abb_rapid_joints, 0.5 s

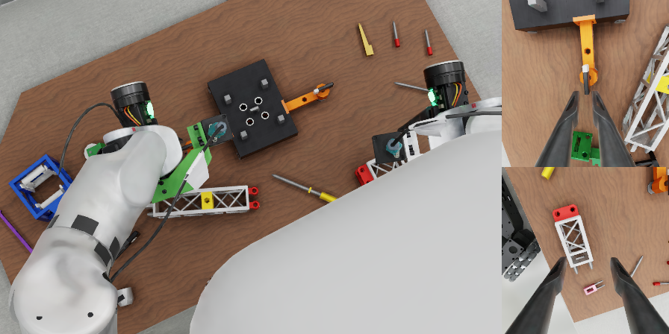R joints -26 -72 51 -31 41 18 50, 201 -188 109, 21 24 -95, 95 -29 14, 40. L joints -79 17 -108 38 -44 -35 17, 328 53 75, 13 -35 -93, -97 13 -18, 13. Camera 151 45 817, 15 -8 -99, -45 -89 0
T_ROB_R: MoveAbsJ [-26.1,-72.0,51.4,-30.7,41.1,18.0,49.9], vmax, fine, tool0;
T_ROB_R: g_MoveTo 39.8;
T_ROB_L: MoveAbsJ [-79.0,17.1,-107.7,37.8,-44.4,-34.6,16.7], vmax, fine, tool0;
T_ROB_L: g_MoveTo 12.7;

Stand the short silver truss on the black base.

T_ROB_R: MoveAbsJ [-30.5,-64.4,55.1,-28.4,40.3,22.1,60.6], vmax, fine, tool0;
T_ROB_R: g_MoveTo 41.0;
T_ROB_L: MoveAbsJ [-81.4,16.2,-113.4,37.8,-48.3,-32.6,14.2], vmax, fine, tool0;
T_ROB_L: g_MoveTo 12.4;
